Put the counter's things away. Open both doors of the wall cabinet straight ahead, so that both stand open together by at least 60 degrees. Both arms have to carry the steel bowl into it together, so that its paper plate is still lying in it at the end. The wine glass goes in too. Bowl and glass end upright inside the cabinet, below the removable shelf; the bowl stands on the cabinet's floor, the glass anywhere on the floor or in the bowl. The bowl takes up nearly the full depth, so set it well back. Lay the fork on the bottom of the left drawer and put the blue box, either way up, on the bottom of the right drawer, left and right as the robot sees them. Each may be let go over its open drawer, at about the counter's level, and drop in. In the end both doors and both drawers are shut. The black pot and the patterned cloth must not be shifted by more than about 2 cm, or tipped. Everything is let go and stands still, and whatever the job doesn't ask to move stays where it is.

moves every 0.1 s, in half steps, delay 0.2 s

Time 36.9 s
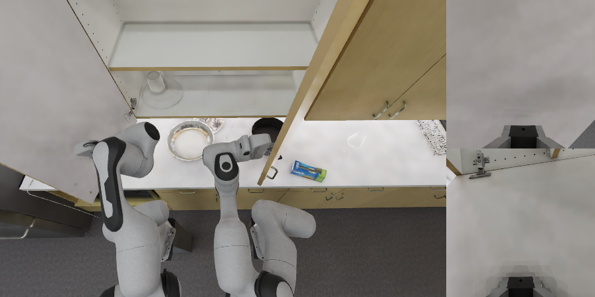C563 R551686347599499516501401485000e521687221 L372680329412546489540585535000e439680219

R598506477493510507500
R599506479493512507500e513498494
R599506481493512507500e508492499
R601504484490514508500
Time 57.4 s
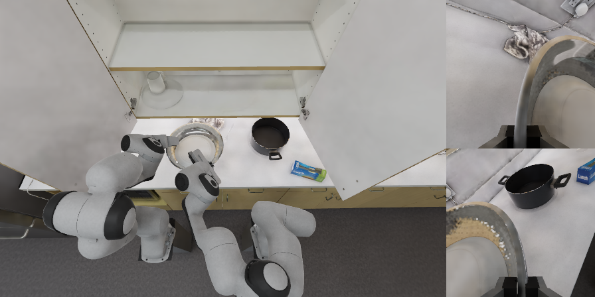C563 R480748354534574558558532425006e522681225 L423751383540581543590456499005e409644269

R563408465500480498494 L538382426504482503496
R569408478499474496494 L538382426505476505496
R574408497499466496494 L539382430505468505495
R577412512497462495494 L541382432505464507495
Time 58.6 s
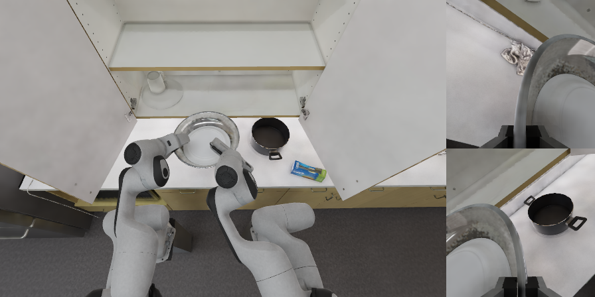C563 R506704351511573568579536450006e554688211 L443710359526580554584454528004e427683213

R536508557495486493494 L526462535501486508496
R533510555496488491494 L524466537501488506496e541474532
R533510553497490491494e482450533 L524466537501488506496e539474533
R532510550497490491494 L524468537501490506496
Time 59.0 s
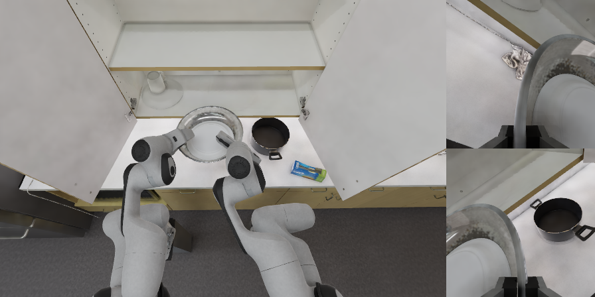C563 R511701357506573569581536454006e553684213 L446706360522580556583455533004e432684214

R530510546496492491494 L522470535501490504496
R527510541495492493494 L521472532501492504496
R525510539495494493494 L519474532501492504496
R525512539497494493494 L519474532501492504496
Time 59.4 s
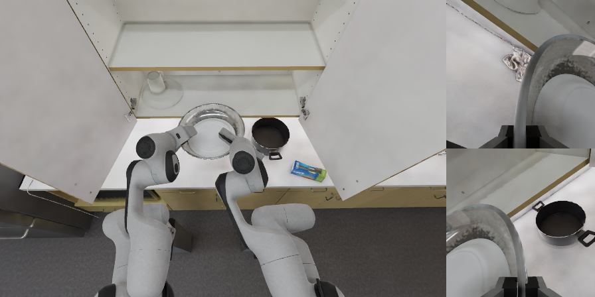C563 R513700361505572569583536457006e552681215 L449705363519581556582456536004e435682216

R525512541497494493494 L519474532503492505496
R525512539497494493494 L519474532503494505496
R522514535497494493494 L515476529504494503496
R521514530497494493494 L513478527504494503496
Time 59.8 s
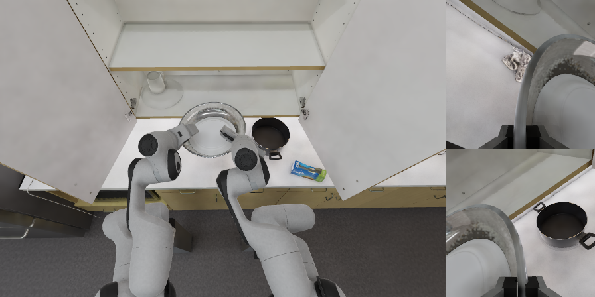C563 R514699363504573569583536458006e551679217 L450704364518581556582456537004e436681217

R517516528497494493494 L512478524504494503496
R518516526497496491494 L512478524504496503496
R518516524497496491494 L512478523504496503496
R516516523497496493494 L510478522504496503496
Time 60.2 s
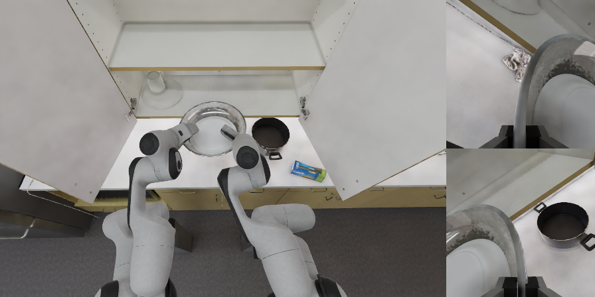C563 R515699364503573569584536458006e551677218 L450704365518581556582456538004e437680218

R513518521497496495494 L507482518504496503496
R508518514497496495494 L502486513
R503514507 L499492506
R500508498 L498496502
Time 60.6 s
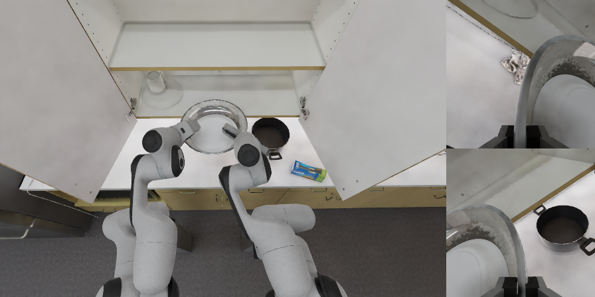C563 R517699367504573569585534459006e550675219 L452702367516581557582457538005e438679220

R499502494
R499500492
R499498492
R499498492 L496500497
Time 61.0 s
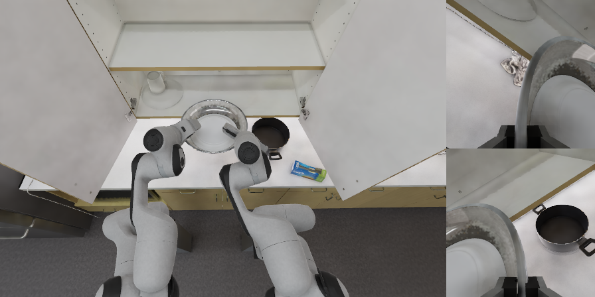C563 R517701368505573568585532459006e550673221 L452701368515581557582457539005e439678221

R499500492 L496500497
R499500494 L496500497
R499502494 L496500497
R499502494 L496502497
R499502496 L496502497
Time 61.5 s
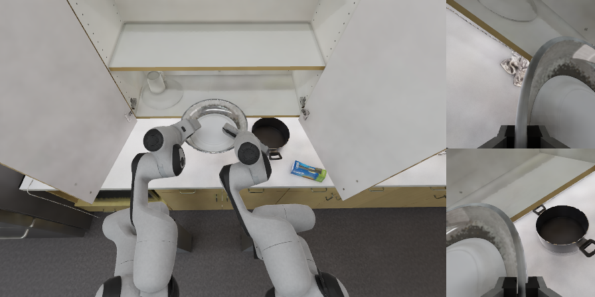C563 R517700368505573568586532460006e550674221 L452701368515581557582457539005e439678221

L496502497
L496502497
L496502497
L496502497
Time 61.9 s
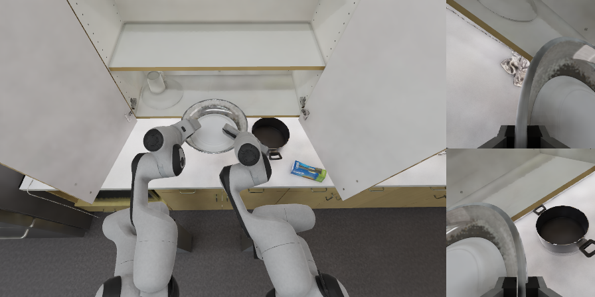C563 R517700367504573569586532460006e550674220 L452701368515581557582457539005e439678221

R504496509 L501496504
R511492516498498502493 L508490510500498500495
R523490539 L522490526500496500495
R538490562498494502493 L535490541500492500495
R550492584498492502493 L548494560500490500495
R557496602498490502493 L556500575498488500495
R550498596498492500493 L550502574496490499495
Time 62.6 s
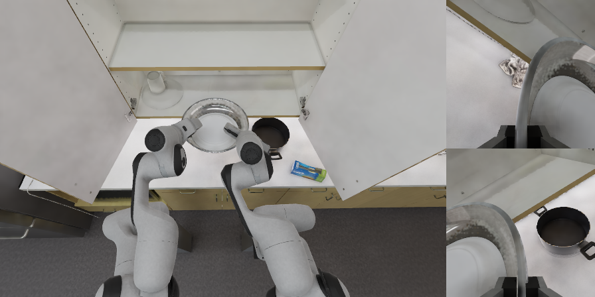C563 R518700368503573569586533461006e550673221 L453700368515580558581456539006e439678221

R549496600496492499493 L549504578496490499495
R550494605498492500493 L551504580496490497495
R546492596498492500493 L548502574496490497495
R549492602498492500493 L549502578496492497495
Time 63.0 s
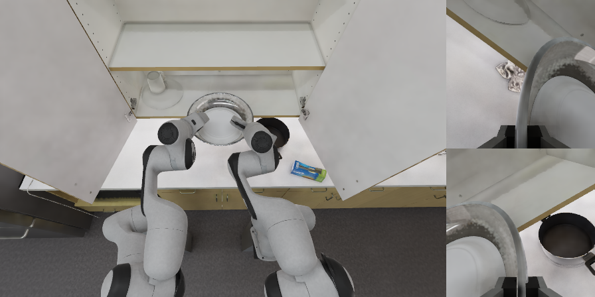C563 R526701380500573568588532466006e550663231 L461700376511580560579457543006e444673228

R550492607498492500493 L552502581496492497495
R545492598500494500493 L547502576496492497495
R548494604500494500493 L549504580496492497495
R547496608500494500493 L550506584496492497495
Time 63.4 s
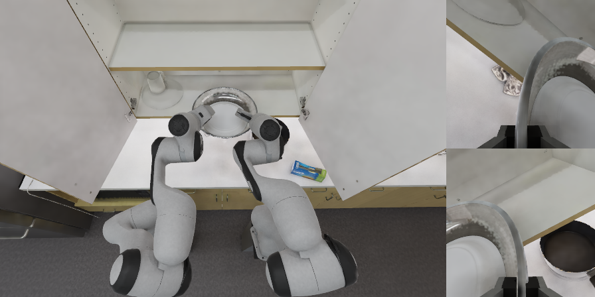C563 R531700391497573568590532469007e550655242 L466699385508580560577457546006e449669237

R545498600500494500493 L547506578498492498495
R544500607500494500493 L548508582496494497495
R543500611500494500493 L547508586496494499495
R538500602 L541508579496494499495
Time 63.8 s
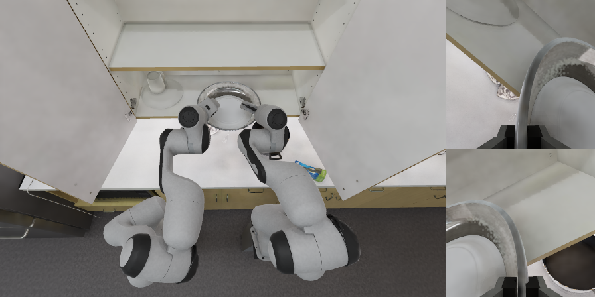C563 R537700401495574568591532472007e552649254 L472700393506580560575457550006e454667246

R537502610500494502493 L539508586496496497495
R534504616502494502493 L539510590496496497495e512472600
R530502601 L534510579
R528506605 L532512583
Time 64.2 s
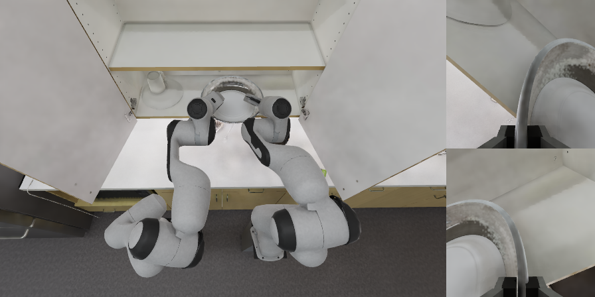C563 R541701413493574567592531475007e554645266 L476700403503580561574457552006e457665255

R527506607502498502493 L531512585497500495495
R524508606 L527514586
R522512604 L525518584
R517518595 L523522575
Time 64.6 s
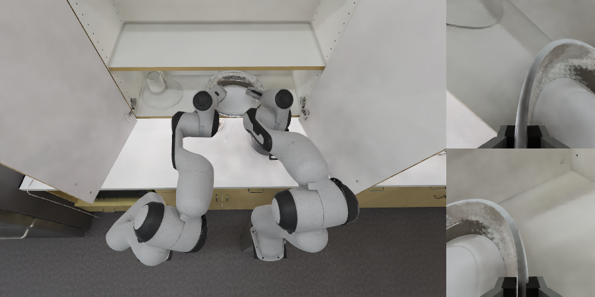C563 R543702424492574567592531477007e555644278 L479701413502579561573457554005e459663265

R517522584 L521526565494502497495
R517516566 L520520546494502497495
R516516556 L520522536
R515516550 L521520530497502495495
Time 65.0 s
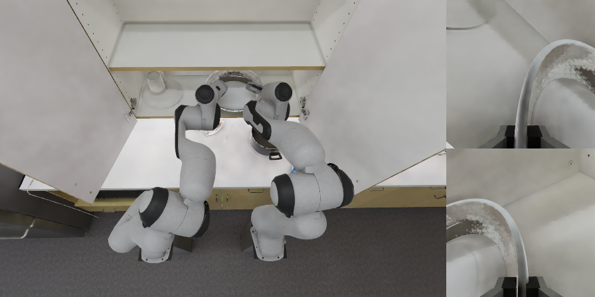C563 R544704433491574566592531478007e555643288 L479704423501580561572458554005e461663275

R517514542 L520518524497502495495
R515514539 L520518522497504495495
R515514539 L520518522497504495495
R516512537 L521516520497504495495
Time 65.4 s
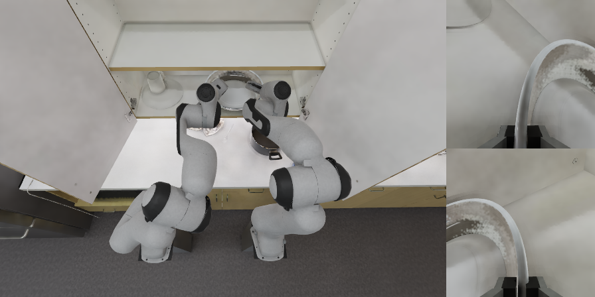C563 R544706437491574566592531478007e555644293 L479706426500580561572458555005e462663278

R516512537 L520518522497504495495
R515512539 L520518522497504493495
R516510537 L519516520497504493495
R514508535 L519514518495504493495
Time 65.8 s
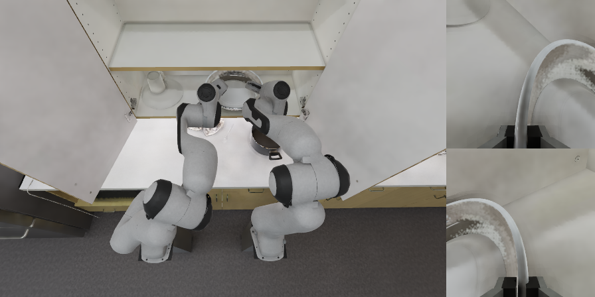C563 R544708439491574566592531478007e555644295 L479708428500579561572458555005e462664281

R515506531 L520512514495504493495
R515504527 L520510512495504493495
R516502525 L521508510497504493495
R516502523 L521508508497504493495
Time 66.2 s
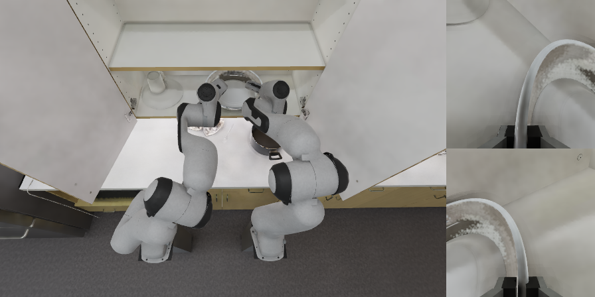C563 R544709440491575566592531478007e555644297 L479709429500579561572458555005e462664282

R516502523 L521508508497504493495
R516502523 L519508508495504495495
R513504519 L517506505495504495495
R508502512 L511502504497502495495
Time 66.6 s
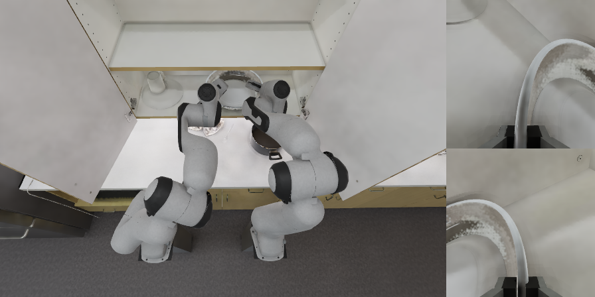C563 R544709441491574567592532478006e555645298 L480709429501579561572458555005e462664283

R503504505 L506502501
hold
hold
hold
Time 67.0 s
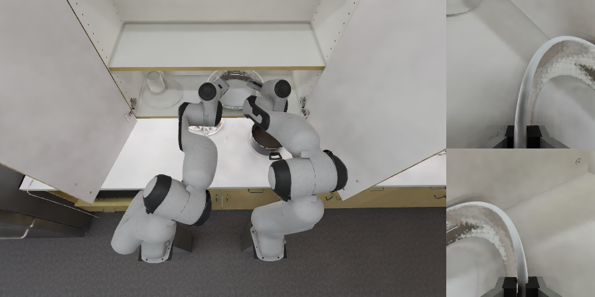C563 R546709443491573567592532478006e555645300 L482710430502580560572457554005e461663284

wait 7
R500502500500500500540 L500498500498500500540
R500500498500500500540 L500496498498500500540
R501492486500500500540 L501490484500500500540
R501480472500500500522 L498490467498500502523
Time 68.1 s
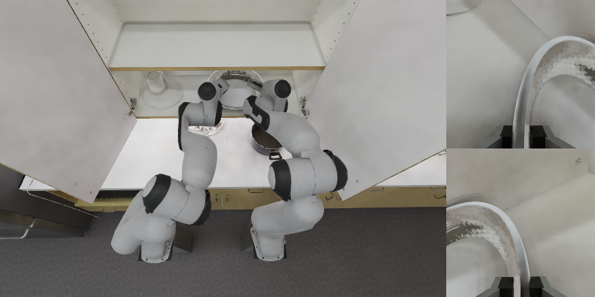C563 R546709443491573567592532478022e555645300 L482709430503580560572456554022e461663284

R503462448 L496482442497500504507
R505450426 L496474420497500504505
R510444400 L487470402493500505500
R515444383 L480468395493500507500
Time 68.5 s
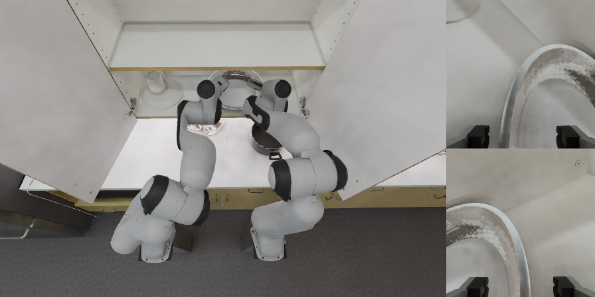C563 R546708443491573568592532478054e555645298 L482704429505579562571454553054e460662282

R514456391494498499500 L476480410492498509500
R521464386492496499500 L463480412492498511500
R527472383490494498500 L453480410492498513500
R529476383490494498500 L448476407492500513500
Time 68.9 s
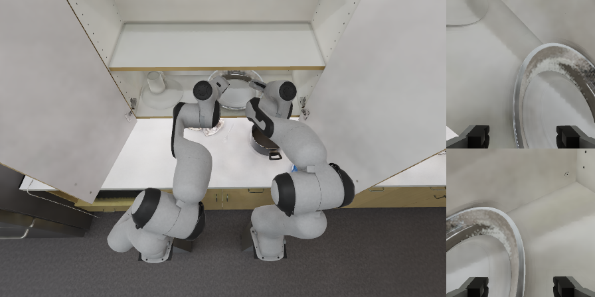C563 R547701434491572569592533478054e556643288 L483697420508580560571453553054e457660273

R532480380491494496500 L440472404490502512500
R533484376489494496500 L435472401490504512500
R535488374489494496500 L429472400488506512500
R530492392491494496500 L440482416490504510500
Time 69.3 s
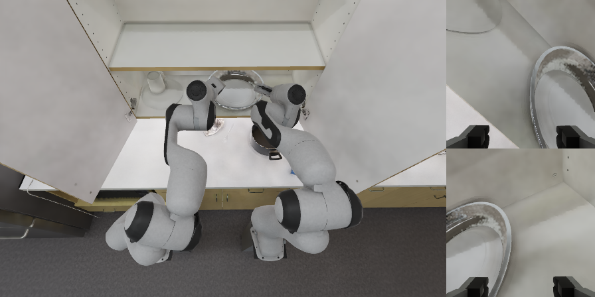C563 R552696422490574566593531480054e558644274 L477691410507582557571456555054e454660264

R533496394491496494500 L438484416490506510500
R535500395489496492500 L434484415490508510500
R538502389487496492500 L425482407488508508500
R534502402490498490500 L436484417491508506500
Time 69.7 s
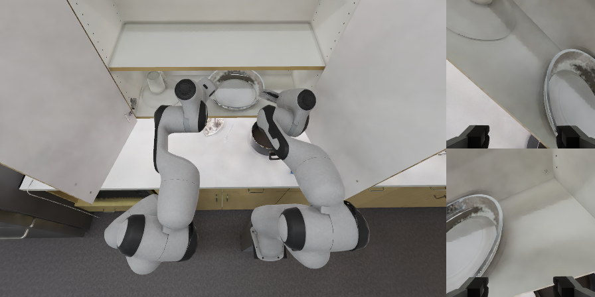C563 R557694410489576564594530481054e559646262 L469686401507585553572459556054e451660256

R536502401490498490500 L436484415491508506500
R537504399490500488500 L435486411491508506500
R540506393488500488500 L428484404489510506500
R533506406490500488500 L440488414491508504500
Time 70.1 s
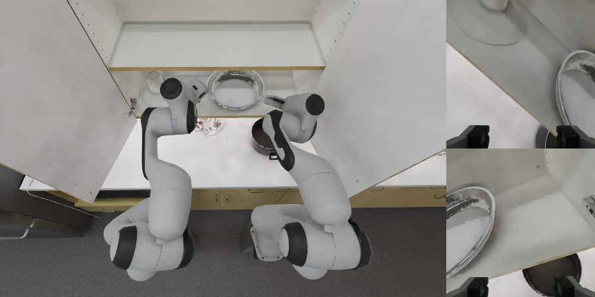C563 R561693401489579561595527482054e559649253 L460682393508587549573462557054e449661250

R534506404490502488500 L438486414493510503500
R534508402490502488500 L437488411493510503500
R537510397488504488500 L430486404491510503500
R531510408490504490500 L440490414494510501500e471524438
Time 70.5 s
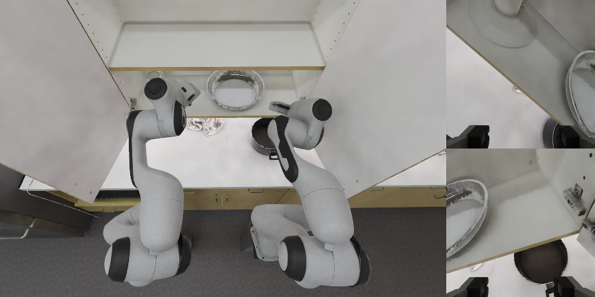C563 R566692392491581558595524482054e558653244 L452678385509589546574463557054e447662245

R531510406488504488460 L441490410494510501460e469526435
R532510402488506488460 L441492408494512499460
R535510397486506487460 L437492401494512499460
R531510408488506488481 L447494413496510499481
